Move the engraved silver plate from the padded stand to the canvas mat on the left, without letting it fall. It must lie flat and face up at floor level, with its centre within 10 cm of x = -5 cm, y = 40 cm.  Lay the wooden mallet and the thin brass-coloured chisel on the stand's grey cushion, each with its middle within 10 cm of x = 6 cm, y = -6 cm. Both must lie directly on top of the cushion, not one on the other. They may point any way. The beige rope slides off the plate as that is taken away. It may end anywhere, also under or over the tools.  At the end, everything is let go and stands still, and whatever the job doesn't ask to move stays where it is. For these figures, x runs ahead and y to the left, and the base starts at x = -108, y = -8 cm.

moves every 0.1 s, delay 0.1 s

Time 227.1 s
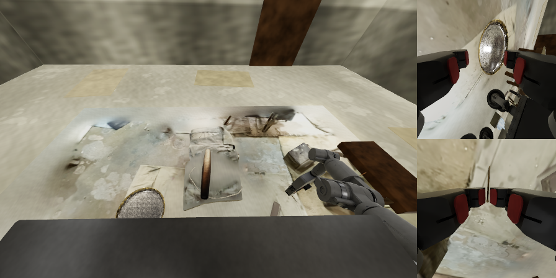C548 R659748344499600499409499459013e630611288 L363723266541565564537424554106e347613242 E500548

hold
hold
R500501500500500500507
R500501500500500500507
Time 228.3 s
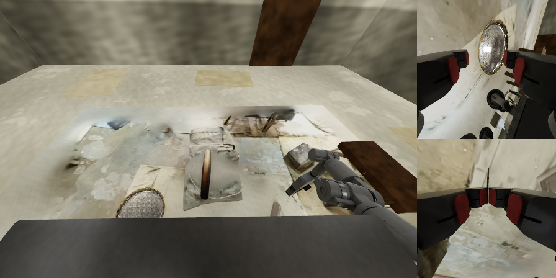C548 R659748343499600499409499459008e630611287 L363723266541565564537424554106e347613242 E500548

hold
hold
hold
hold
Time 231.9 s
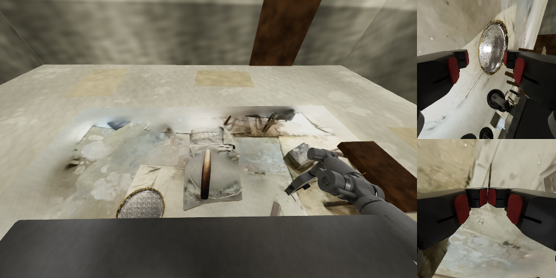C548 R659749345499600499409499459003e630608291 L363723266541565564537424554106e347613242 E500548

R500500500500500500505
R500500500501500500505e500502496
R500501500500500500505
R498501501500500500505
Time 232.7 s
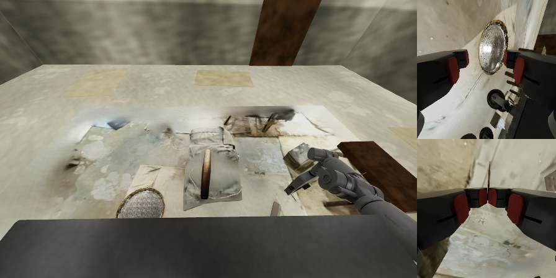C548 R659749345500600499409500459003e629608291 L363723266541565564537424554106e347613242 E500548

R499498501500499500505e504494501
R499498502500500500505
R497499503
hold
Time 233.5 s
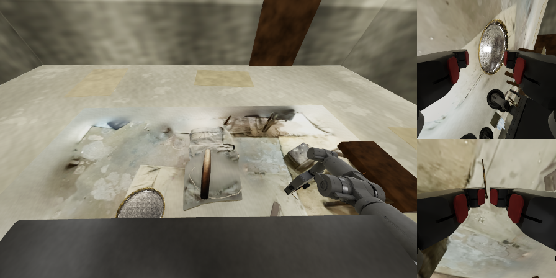C548 R658749346499600500409499458011e630607291 L363723266541565564537424554106e347613242 E500548

R500500500500500500505
R500500500500500500505
R500501499500500500505
R500501500500500500505
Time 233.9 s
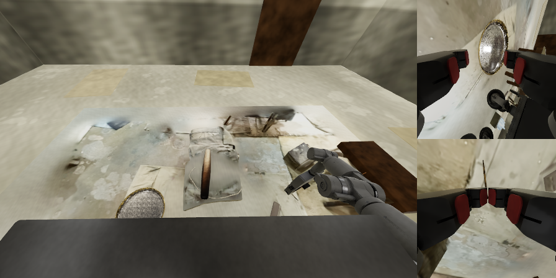C548 R658749346499600499409499458003e630607291 L363723266541565564537424554106e347613242 E500548

R500500500500500500505
R500500501500500500505
R500501500500500500505
R500500501500500500505e499504498
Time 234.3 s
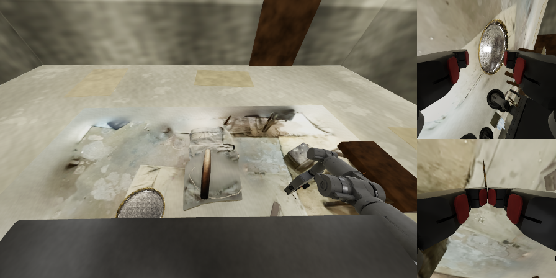C548 R658749346499600500409499459003e630607291 L363723266541565564537424554106e347613242 E500548

R500500500500500500505
R501501498500500500505
R500500500500500500505
R500500500500500500505
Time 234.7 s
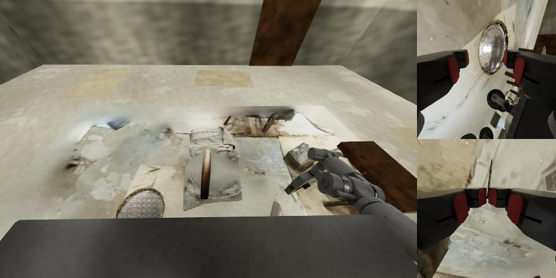C548 R659749346499600500409499459004e630608291 L363723266541565564537424554106e347613242 E500548

hold
hold
hold
hold
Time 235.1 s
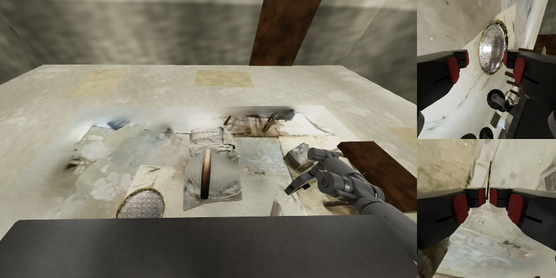C548 R659749345499600500409499459011e629608291 L363723266541565564537424554106e347613242 E500548

hold
R500500500500500500505
R500500500500500500505
R500500500500500500505
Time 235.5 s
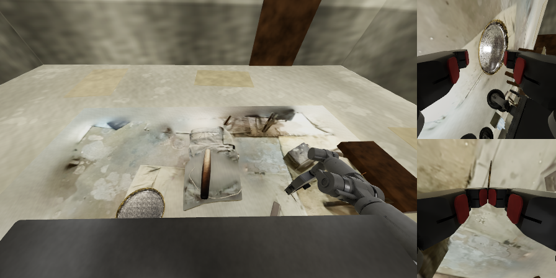C548 R659749346499600500409499459003e629608290 L363723266541565564537424554106e347613242 E500548

R500500500500500500505
hold
hold
R500500500500500500505
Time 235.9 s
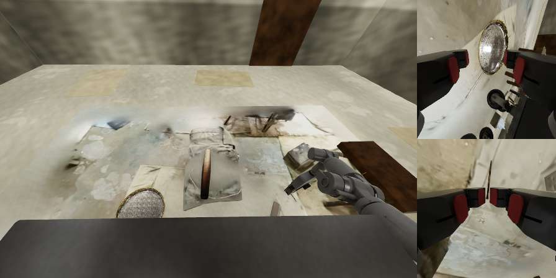C548 R659749345499600500409499459003e629608290 L363723266541565564537424554106e347613242 E500548

R500500501500500500505
R500501500500500500505
R500500500500500500505
hold
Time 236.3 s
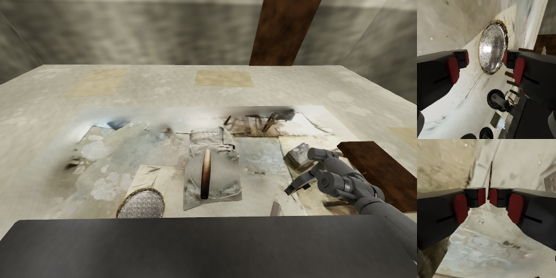C548 R659749345499600499409499459008e629608290 L363723266541565564537424554106e347613242 E500548

hold
hold
hold
hold
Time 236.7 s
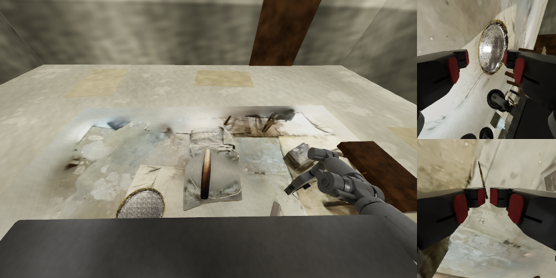C548 R659749345499600500409499459010e629608291 L363723266541565564537424554106e347613242 E500548

R500501500
hold
hold
R500501501
R500502500
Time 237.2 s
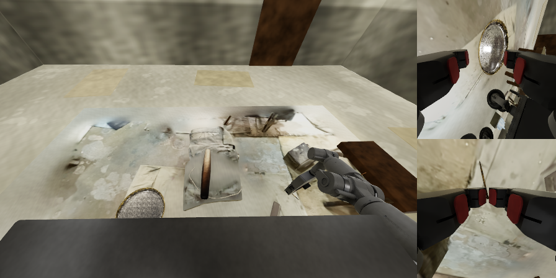C548 R659749345499600499409499459005e629608291 L363723266541565564537424554106e347613242 E500548

hold
hold
hold
hold
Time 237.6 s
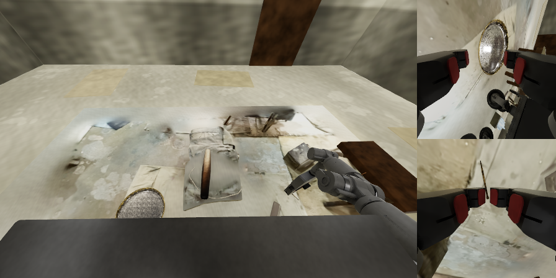C548 R659749345499600499409499459008e630608291 L363723266541565564537424554106e347613242 E500548

hold
hold
hold
hold
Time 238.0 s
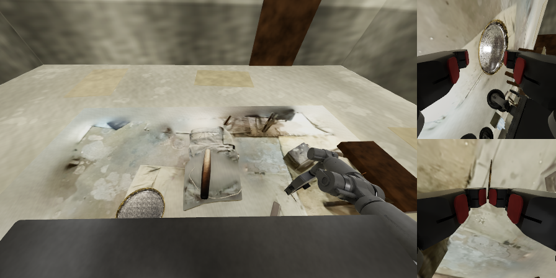C548 R659749345499600500409499459010e630608291 L363723266541565564537424554106e347613242 E500548

hold
hold
hold
hold
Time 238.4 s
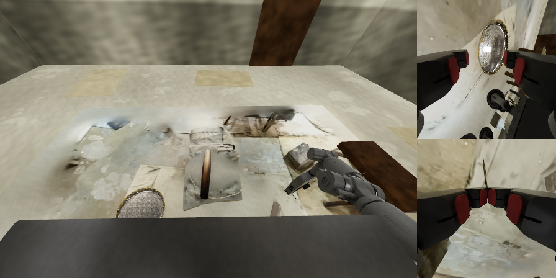C548 R659749345499600500409499459003e630608291 L363723266541565564537424554106e347613242 E500548

hold
hold
hold
hold
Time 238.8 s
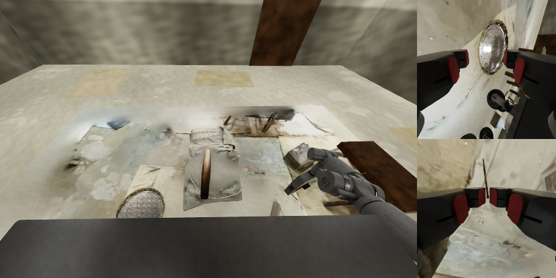C548 R659749345499600500409499459007e630608291 L363723266541565564537424554106e347613242 E500548

hold
hold
hold
hold
hold
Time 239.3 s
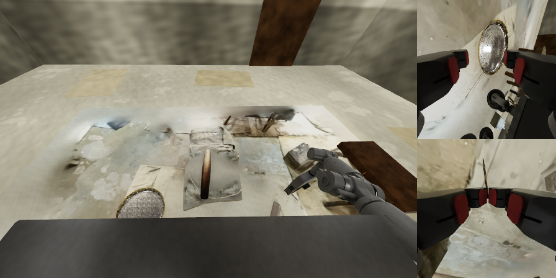C548 R659749345499600500409499459008e630608291 L363723266541565564537424554106e347613242 E500548

hold
hold
hold
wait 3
R500501500
